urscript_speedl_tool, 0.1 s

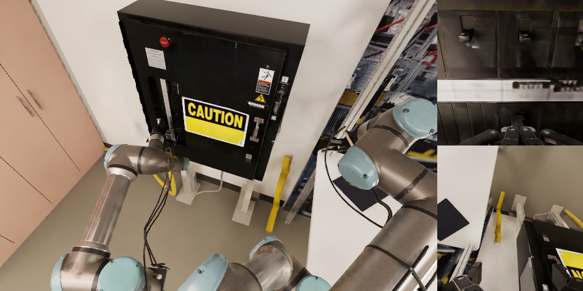R 390 546 465, 4 88 48, -100 0 9, 87. L -324 975 1073, 0 0 100, 0 100 0, 0. Camera 868, 2 75 66, 100 -3 0

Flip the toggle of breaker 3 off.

speedl(in_tool([0.000, 0.000, 0.000, 0.00, 0.00, 0.00]), a=5) # right
rq_move(1) # right
speedl(in_tool([0.033, -0.017, -0.021, 0.08, 0.21, 0.67]), a=5) # left
rq_move(255) # left
